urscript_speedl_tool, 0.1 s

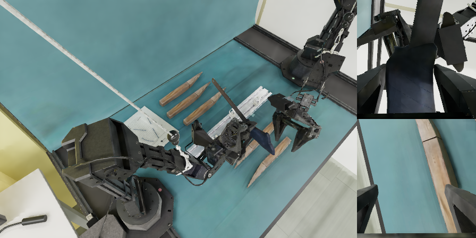R 359 687 368, -28 77 -57, -37 46 81, 65. L 220 597 366, 75 9 65, -6 -98 20, 45. Camera 792, 0 83 56, 100 0 0

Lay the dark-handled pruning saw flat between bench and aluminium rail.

speedl(in_tool([0.032, -0.036, -0.045, 0.32, 0.32, 0.57]), a=5) # right
rq_move(2) # right
speedl(in_tool([0.000, 0.000, 0.000, 0.00, 0.00, 0.00]), a=5) # left
rq_move(254) # left
